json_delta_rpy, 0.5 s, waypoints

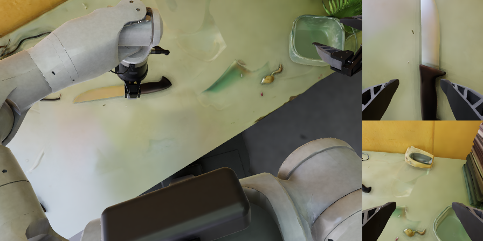R 254 -406 265, 75 31 -59, 38 -92 -1, 82. L 351 39 67, -11 24 -96, 96 -21 -16, 61. Camera 105 -20 812, 15 -5 -99, -33 -95 0

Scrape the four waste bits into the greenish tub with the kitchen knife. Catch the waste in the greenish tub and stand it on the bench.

{"left": {"position": {"x": -0.2, "y": -7.8, "z": -2.7}, "rotation": {"roll": -0.1, "pitch": 0.3, "yaw": 2.2}, "grip": 0.73}}
